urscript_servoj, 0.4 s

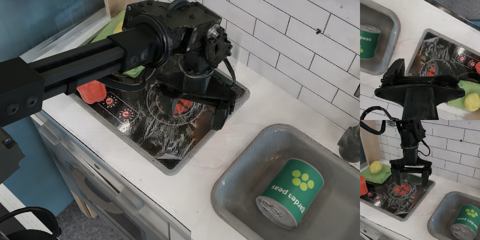R joints -2 1 24 0 66 -27, 277 -21 92, 1 1 -100, -38 92 0, 51. Camera 23 -205 578, 41 33 -85, 63 -78 0
servoj([-0.0402, 0.0146, 0.4149, -0.0086, 1.1471, -0.4649])
rq_move(0)

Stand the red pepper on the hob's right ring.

servoj([0.1355, -0.0015, 0.4493, -0.0030, 1.1288, -0.4217])
rq_move(1)
